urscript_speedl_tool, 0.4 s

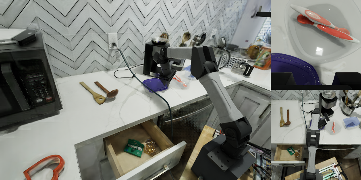R 236 447 789, 41 85 33, 69 -6 -72, 24. Camera 474, 3 53 85, 100 -5 0

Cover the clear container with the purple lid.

speedl(in_tool([-0.013, 0.000, 0.019, -0.03, -0.02, -0.02]), a=5)
rq_move(172)
